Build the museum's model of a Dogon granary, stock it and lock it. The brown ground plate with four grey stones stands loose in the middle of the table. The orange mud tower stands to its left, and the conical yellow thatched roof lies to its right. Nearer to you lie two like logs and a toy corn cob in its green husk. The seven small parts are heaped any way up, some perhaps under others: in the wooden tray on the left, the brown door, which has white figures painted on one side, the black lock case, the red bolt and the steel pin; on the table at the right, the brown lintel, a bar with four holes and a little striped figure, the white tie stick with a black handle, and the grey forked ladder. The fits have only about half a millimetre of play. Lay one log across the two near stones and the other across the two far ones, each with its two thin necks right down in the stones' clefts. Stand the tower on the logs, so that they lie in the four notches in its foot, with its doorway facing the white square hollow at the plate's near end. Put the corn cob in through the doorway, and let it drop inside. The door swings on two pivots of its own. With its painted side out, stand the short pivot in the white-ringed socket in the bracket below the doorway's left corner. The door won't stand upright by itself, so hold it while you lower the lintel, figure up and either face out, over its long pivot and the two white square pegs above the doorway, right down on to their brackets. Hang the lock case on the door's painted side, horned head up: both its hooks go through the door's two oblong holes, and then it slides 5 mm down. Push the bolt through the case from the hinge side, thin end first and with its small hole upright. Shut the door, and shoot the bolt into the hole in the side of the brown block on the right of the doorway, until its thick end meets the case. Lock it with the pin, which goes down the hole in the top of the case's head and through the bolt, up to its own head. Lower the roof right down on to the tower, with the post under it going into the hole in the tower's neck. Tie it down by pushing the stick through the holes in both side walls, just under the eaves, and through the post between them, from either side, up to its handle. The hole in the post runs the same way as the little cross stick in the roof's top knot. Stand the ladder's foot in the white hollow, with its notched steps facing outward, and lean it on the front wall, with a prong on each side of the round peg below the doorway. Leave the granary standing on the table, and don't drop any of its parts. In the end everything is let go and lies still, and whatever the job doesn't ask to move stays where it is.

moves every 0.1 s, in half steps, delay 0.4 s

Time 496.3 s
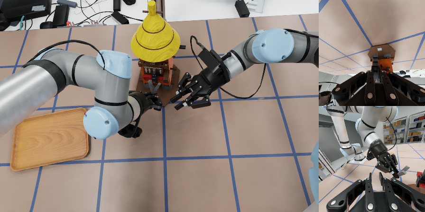C565 R505645322417534455458516589028 L488663341531573561409504541016

L494546518507478502490
L494548518507478502490
L494548515507480502490
L496538511504484502490
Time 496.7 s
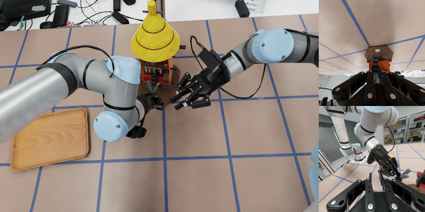C565 R505645322417534455458516589028 L487668344525572565406502533016

L499534514503488500490
L500528518501492502490
L501526520501494502490
L504524523
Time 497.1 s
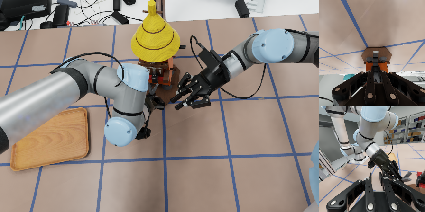C565 R505645322417534455458516589028 L486673346518570569403501525016

L504522523502496499490
L504520520
L504518520502496499490
L503518519
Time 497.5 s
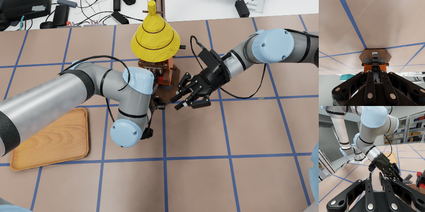C565 R505645322417534455458516589028 L486676348515570570402500520016

L501516517
L502514514
L502514514501498502490
L502512514
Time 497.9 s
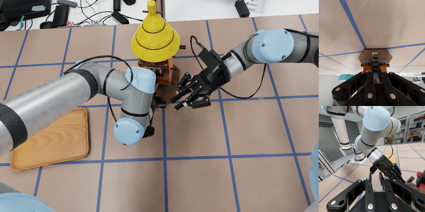C565 R505645322417534455458516589028 L486678350514569571402500519016

L500512513
L502510512500498500490
L502510509
L502508509
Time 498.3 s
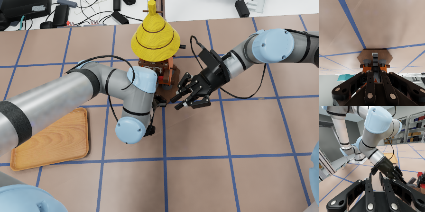C565 R505645322417534455458516589028 L486680352513569571402500518016

L502508509502498499490
L502508509
L502508509
L502508509
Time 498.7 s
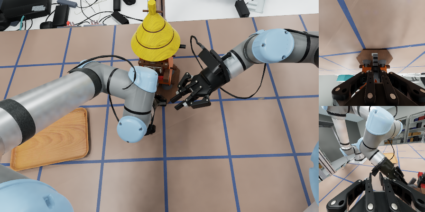C565 R505645322417534455458516589028 L486681353513569571402500518016

L501508507
L501508507
L501508507500498500490
L501508507
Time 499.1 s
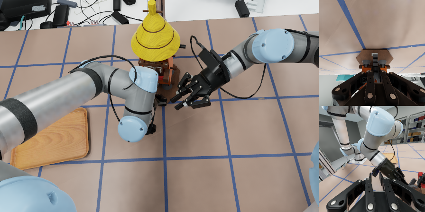C565 R505645322417534455458516589028 L486682354512568572401500517016

L501508507
L501506507
L501504504
L503504503
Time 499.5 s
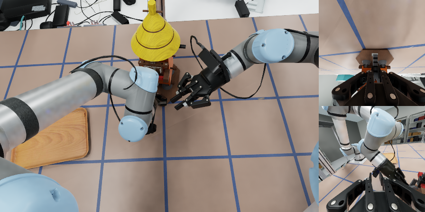C565 R505645322417534455458516589028 L487682355512568572401500517016

hold
hold
L501504502496500501490
L503504503493500501490
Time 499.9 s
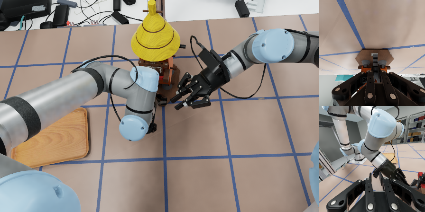C565 R505645322417534455458516589028 L487683355512568572401500516016

L503504503490500503490
L503504503487500503490
L501504504487500503490
L501504504486500502490
L502504506486500502490
L501504507486498502490
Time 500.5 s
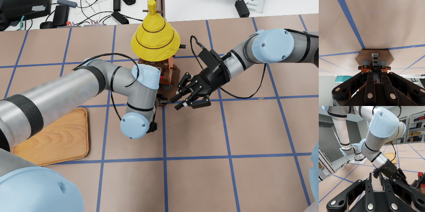C565 R505645322417534455458516589028 L487684356511570570401500516016

L502504506486498502490
L501504504488498502490
L500502503491500502490
L500502503
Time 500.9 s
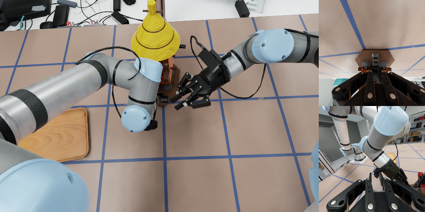C565 R505645322417534455458516589028 L487684356511574566401500516016

L498500504
L499500506
L499500506
L501500507
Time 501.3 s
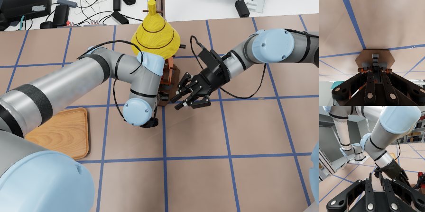C565 R505645322417534455458516589028 L488685357509578562401500515016

L499502508
L499502506
L499502506
L499500506
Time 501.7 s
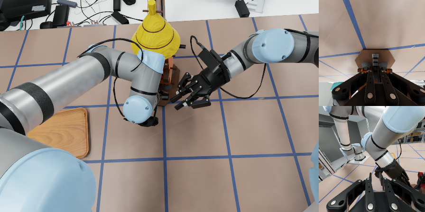C565 R505645322417534455458516589028 L488685358509578561401500516016

L501500507
L501500507
L499500508
L499500508
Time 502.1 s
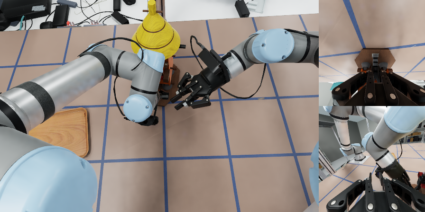C565 R505645322417534455458516589028 L488685358509578561401500516016

L499500506
L499502506
L499502506
L501502507
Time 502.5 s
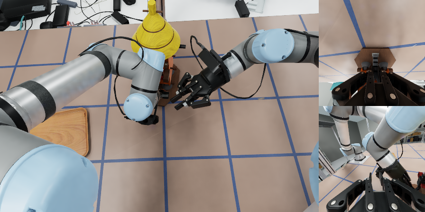C565 R505645322417534455458516589028 L488685359509578561401500516016

L501502507
L501502507
L501502507
L499504506
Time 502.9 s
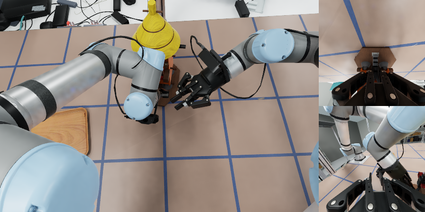C565 R505645322417534455458516589028 L488685360509578561401500516016

L498504504
L500506503
L498506501
L500506503
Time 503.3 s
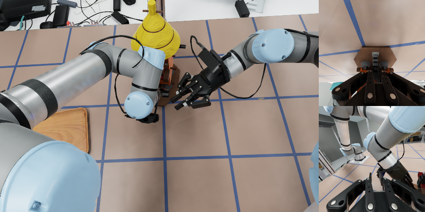C565 R505645322417534455458516589028 L488686361509578561401500516016

L498508501
L498506501
L498504501
L500504500
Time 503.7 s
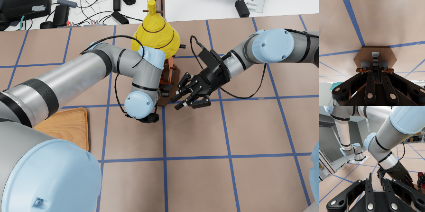C565 R505645322417534455458516589028 L488686361509578561401500516016

hold
L500500500
hold
hold
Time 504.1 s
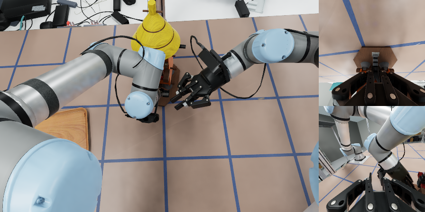C565 R505645322417534455458516589028 L488687362509578562401500516016

hold
L500500500500500500514
L500500500500500500512
L500500500500500500512
L500500500500500500512
L500500500500500500509
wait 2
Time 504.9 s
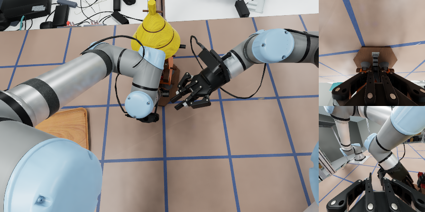C565 R505645322417534455458516589028 L488687362509578561401500516018

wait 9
L497480484
L494460468
L493442454
L492428444
L494442455
L496458467
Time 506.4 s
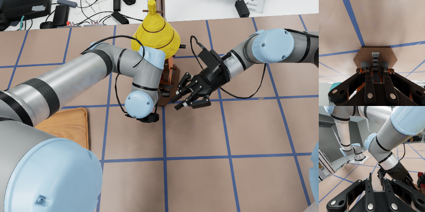C565 R505645322417534455458516589028 L488686361509578561401500516028

L497474481
L499486490
L499492496
L500494497
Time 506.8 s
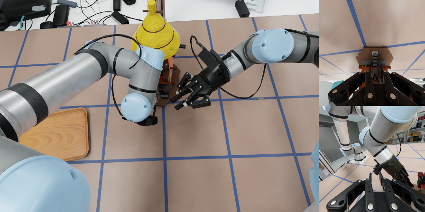C565 R505645322417534455458516589028 L487679356509579561401500516028

hold
hold
hold
hold
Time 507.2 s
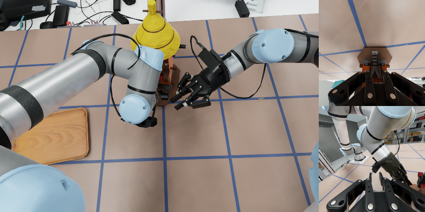C565 R505645322417534455458516589028 L487677354509578561401500516028

hold
hold
hold
hold
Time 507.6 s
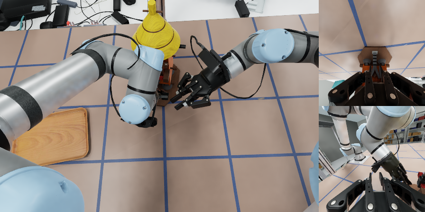C565 R505645322417534455458516589028 L487677354509578561401500516028

hold
hold
hold
hold
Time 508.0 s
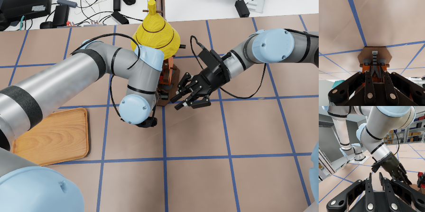C565 R505645322417534455458516589028 L487677354509578561401500516028

hold
hold
hold
hold
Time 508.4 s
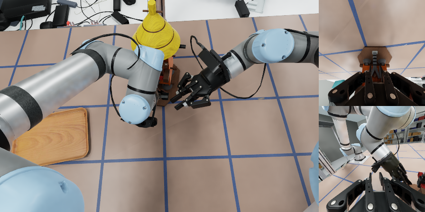C565 R505645322417534455458516589028 L487677354509578561401500516028

done
